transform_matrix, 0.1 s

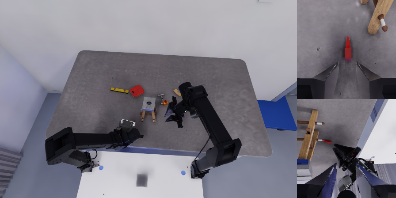R 230 -119 205, -17 56 -81, -99 -13 11, 27. L 224 79 33, 67 -10 -73, -17 -99 -2, 26. Camera -108 -41 973, 50 3 -86, 5 -100 0
right matrix: 0.046 -0.985 -0.165 0.230 -0.817 -0.132 0.561 -0.119 -0.575 0.110 -0.811 0.205; gripper: 0.027
left matrix: 0.719 -0.169 0.675 0.224 -0.134 -0.986 -0.104 0.079 0.682 -0.016 -0.731 0.033; gripper: 0.026

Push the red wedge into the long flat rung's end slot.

right matrix: 0.046 -0.985 -0.165 0.230 -0.817 -0.132 0.561 -0.119 -0.575 0.109 -0.811 0.205; gripper: 0.026
left matrix: 0.708 -0.181 0.682 0.231 -0.142 -0.983 -0.114 0.078 0.691 -0.016 -0.722 0.024
